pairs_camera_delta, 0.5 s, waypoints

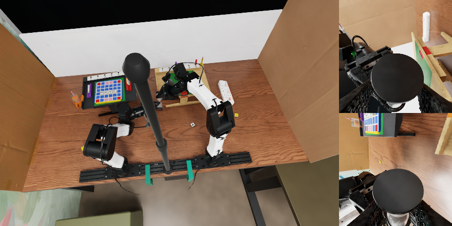R -53 -84 931, -78 36 50, 59 18 79, 34. L -61 -46 923, 92 -36 13, -6 20 98, 52. Camera 1011, -2 -48 -88

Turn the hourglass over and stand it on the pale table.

R: position x=-6 y=-29 z=+0 rotation rx=+9.1 ry=+1.0 rz=+0.0 grip=-11 | L: position x=-107 y=-34 z=-8 rotation rx=-17.7 ry=-0.2 rz=-18.4 grip=+1
